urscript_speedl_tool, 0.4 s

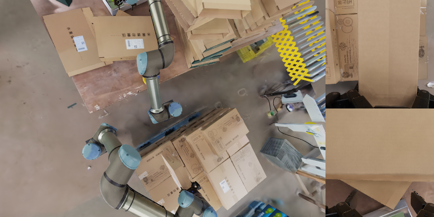R -69 967 807, -1 100 5, -99 0 -16, 88. L 375 936 -480, 0 100 0, -89 0 -45, 74. Camera 1509, 21 97 7, 98 -21 0

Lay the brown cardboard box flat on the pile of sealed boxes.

speedl(in_tool([0.000, 0.000, 0.001, 0.00, 0.00, 0.00]), a=5) # right
rq_move(1) # right
speedl(in_tool([0.041, -0.015, 0.015, 0.00, 0.00, 0.00]), a=5) # left
rq_move(108) # left
